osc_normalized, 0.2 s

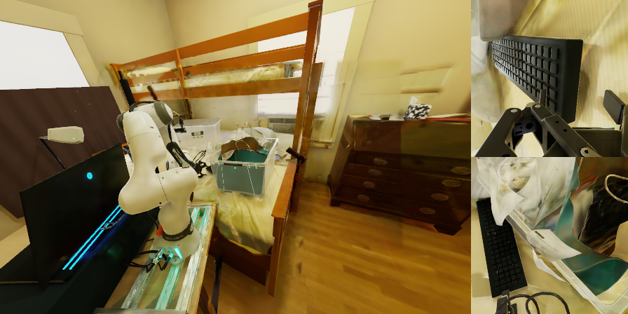R 602 26 31, 61 -58 -54, -41 35 -84, 70. Camera -380 -303 661, 88 7 -46, 3 -100 -8

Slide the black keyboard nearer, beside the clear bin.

[-0.055, -0.043, -0.006, -0.040, -0.047, -0.005, -0.49]
